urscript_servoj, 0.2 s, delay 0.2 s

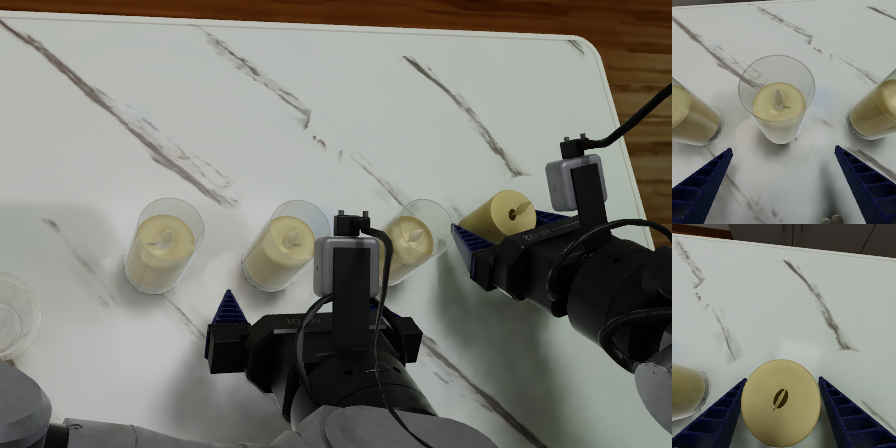R joints 1 -34 19 -108 -18 43 -75, 393 -227 30, 68 19 -71, 26 -97 -1, 73. L joints -46 17 -87 -102 -8 94 -11, 318 -11 48, 71 0 -70, 0 -100 0, 103. Camera 151 199 716, 31 -34 -89, -11 -94 32
servoj([0.0135, -0.5959, 0.3392, -1.8876, -0.3122, 0.7575, -1.3141]) # right
rq_move(76) # right
servoj([-0.7966, 0.2887, -1.5252, -1.7875, -0.1420, 1.6417, -0.2005]) # left
rq_move(2) # left

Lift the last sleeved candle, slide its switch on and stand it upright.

servoj([0.0244, -0.6030, 0.3336, -1.9122, -0.3139, 0.7691, -1.3113]) # right
rq_move(0) # right
servoj([-0.8191, 0.3000, -1.4980, -1.7119, -0.1155, 1.5588, -0.1898]) # left
rq_move(1) # left
